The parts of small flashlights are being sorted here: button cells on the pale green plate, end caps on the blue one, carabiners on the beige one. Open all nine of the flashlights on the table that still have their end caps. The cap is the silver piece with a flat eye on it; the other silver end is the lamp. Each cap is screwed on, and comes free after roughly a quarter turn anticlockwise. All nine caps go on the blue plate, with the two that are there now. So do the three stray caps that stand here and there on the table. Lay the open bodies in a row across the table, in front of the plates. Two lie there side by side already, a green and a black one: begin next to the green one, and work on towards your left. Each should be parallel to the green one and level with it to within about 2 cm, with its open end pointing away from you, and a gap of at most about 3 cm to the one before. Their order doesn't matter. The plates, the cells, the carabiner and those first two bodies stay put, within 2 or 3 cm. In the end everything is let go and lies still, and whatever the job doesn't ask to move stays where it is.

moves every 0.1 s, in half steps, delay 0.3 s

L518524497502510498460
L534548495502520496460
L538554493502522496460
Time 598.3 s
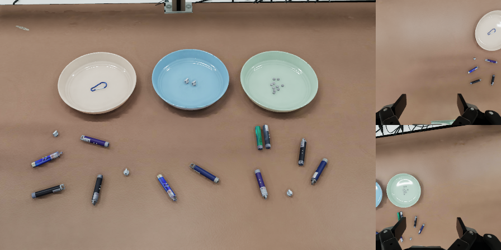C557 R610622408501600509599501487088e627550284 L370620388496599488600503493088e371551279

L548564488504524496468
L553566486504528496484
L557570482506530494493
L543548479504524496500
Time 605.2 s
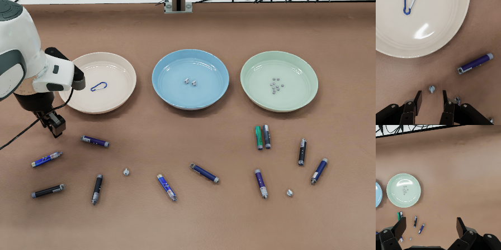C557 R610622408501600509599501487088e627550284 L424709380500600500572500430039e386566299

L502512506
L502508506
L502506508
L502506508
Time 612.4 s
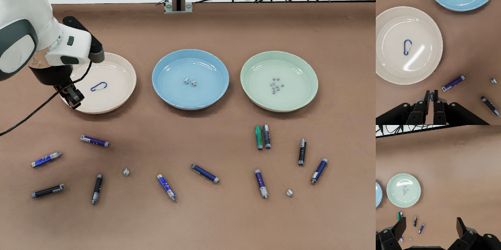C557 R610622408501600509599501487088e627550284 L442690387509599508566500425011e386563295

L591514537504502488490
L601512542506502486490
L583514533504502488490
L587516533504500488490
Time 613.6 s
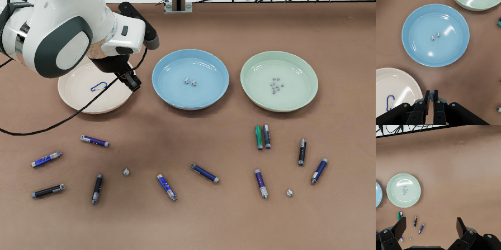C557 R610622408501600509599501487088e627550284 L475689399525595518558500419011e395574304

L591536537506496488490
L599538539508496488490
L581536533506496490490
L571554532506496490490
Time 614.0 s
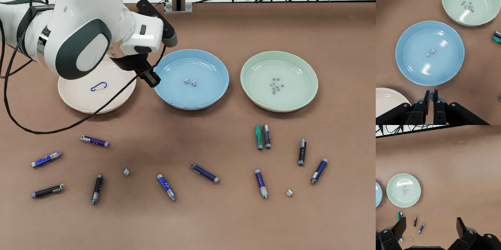C557 R610622408501600509599501487088e627550284 L487690403531593521557499418011e400580307

L557566530506496492490
L549570530506496492490
L537560523506496496490
L527556519
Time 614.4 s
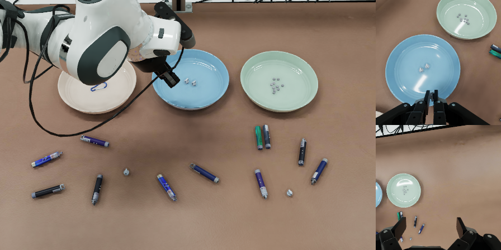C557 R610622408501600509599501487088e627550284 L496694405535591523557499418011e403587310

L520550515
L514546512
L512542510
L510538510
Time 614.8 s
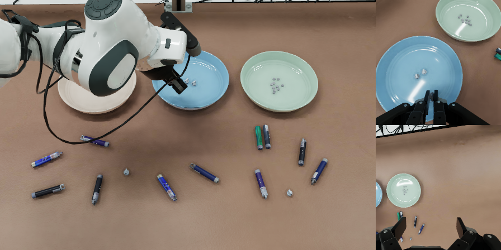C557 R610622408501600509599501487088e627550284 L500702407538589524557498418011e406594312

L510536510
L508536508
L508536508
L508538508
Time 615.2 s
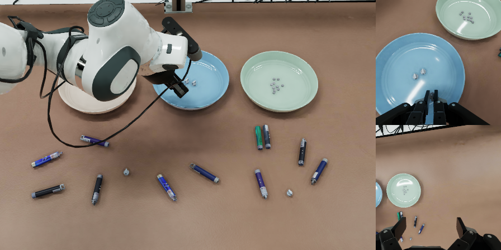C557 R610622408501600509599501487088e627550284 L501705408538589524557498418011e407596313

L510534508
L510528508
L510524508
L508520508
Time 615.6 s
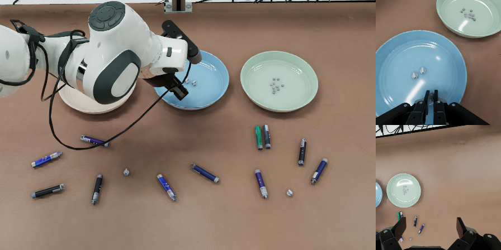C557 R610622408501600509599501487088e627550284 L500707408538589524558497418011e407598313

L508518506
L508518506
L508520506
L508520506
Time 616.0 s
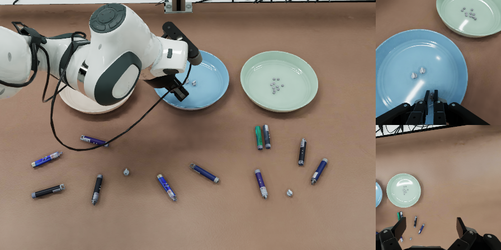C557 R610622408501600509599501487088e627550284 L501708408538589524558498418011e408599314

L506520506
L506520506
L506520506
L506520506
L508520506
L508518504
L508512504
L504508504
L502504504
L500504504
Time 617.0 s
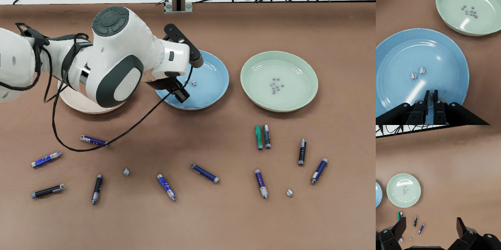C557 R610622408501600509599501487088e627550284 L501710408538589525557499418011e408600314

L500504504
L502504502
L502504502
L502504502
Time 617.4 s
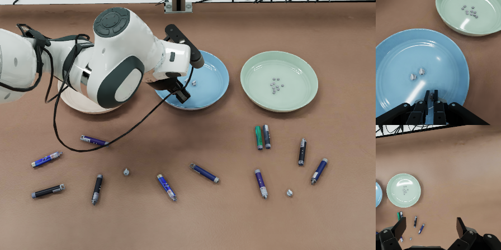C557 R610622408501600509599501487088e627550284 L501710408537589526557499418011e409600314

L502504502
L502504502
hold
hold
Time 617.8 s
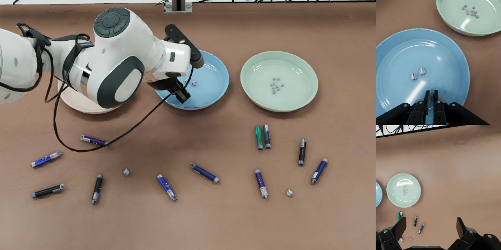C557 R610622408501600509599501487088e627550284 L501710409537589526558500418011e409601314

hold
L500500500500500500514
L498498500500500500514
L498498500500500500514
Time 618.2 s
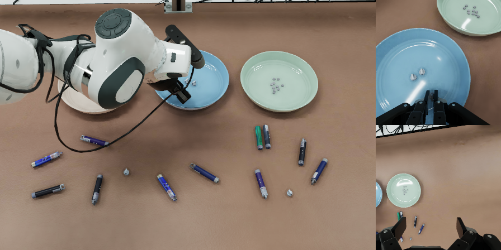C557 R610622408501600509599501487088e627550284 L502711409537589526558500419011e409601314

L498498500500500500506
hold
hold
hold
